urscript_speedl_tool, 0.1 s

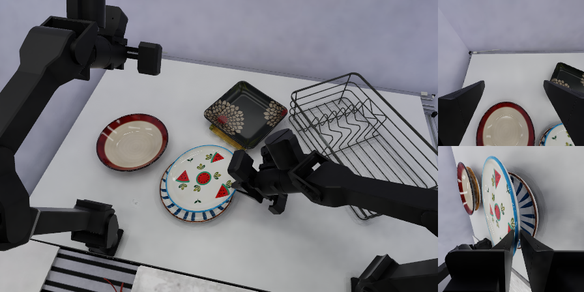R 46 629 294, -69 69 22, 64 72 -25, 5. L -198 426 527, 15 64 75, 98 1 -20, 86. Camera 709, 0 84 55, 100 -1 0

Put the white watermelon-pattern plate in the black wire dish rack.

speedl(in_tool([0.000, -0.047, -0.038, 0.11, 0.04, 0.01]), a=5) # right
rq_move(255) # right
speedl(in_tool([0.000, 0.000, 0.000, 0.00, 0.00, 0.00]), a=5) # left
rq_move(0) # left
